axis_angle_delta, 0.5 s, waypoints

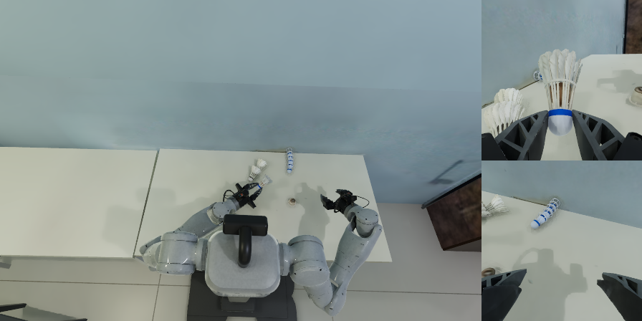R 362 -415 133, 76 28 -58, 36 -93 2, 79. L 412 -75 69, 66 -73 -17, -75 -64 -14, 22. Camera -156 17 1245, 52 1 -85, 5 -100 2

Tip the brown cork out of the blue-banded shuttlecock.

left position: -0.3 -4.3 -2.2; rotation: 0.36 -0.24 -0.90 21.1; gripper: 1.0
